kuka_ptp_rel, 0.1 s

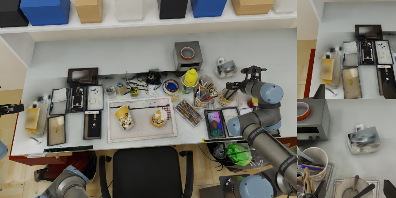R joints -77 -81 -135 -19 83 11, 514 -497 211, 59 2 -81, 0 -100 -3, 88. L joints -44 -52 -110 -85 70 41, 373 508 440, 50 2 -86, 0 -100 -2, 88. Camera 5 8 1220, 41 -4 -91, -9 -100 0

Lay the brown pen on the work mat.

R: PTP_REL {A1 -0.10, A2 -0.76, A3 -0.60, A4 1.45, A5 -0.02, A6 0.01}
